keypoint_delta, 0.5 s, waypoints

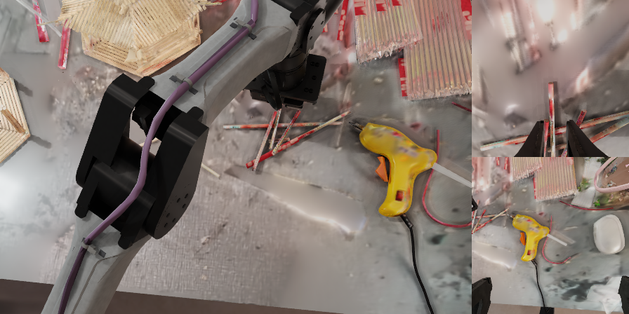R 275 560 258, -1 89 45, 100 3 -4, 90. L 43 830 399, 3 100 4, 97 -2 -25, 16. Camera 867, -3 94 35, 100 3 0

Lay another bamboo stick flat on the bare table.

R500500500 L499524505504500499495500500
